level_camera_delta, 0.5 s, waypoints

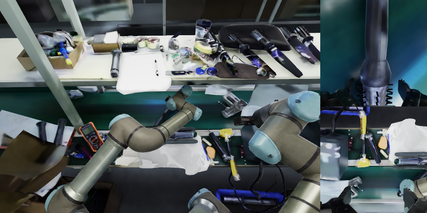R 355 570 407, 2 88 47, -100 1 3, 88. L 64 1000 891, -32 89 33, -76 -44 47, 75. Camera 997, -2 74 67, 100 2 0

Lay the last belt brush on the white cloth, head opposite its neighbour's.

L500502500500500500445
